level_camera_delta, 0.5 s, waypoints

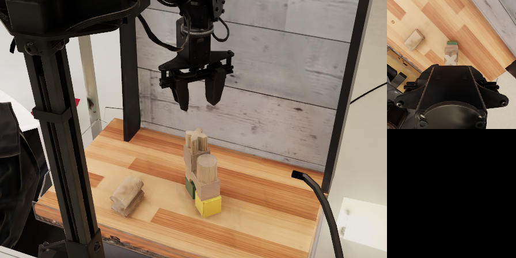R 5 368 566, 0 100 0, 92 0 39, 37. Camera 541, 0 60 80, 100 0 0

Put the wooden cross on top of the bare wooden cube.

done
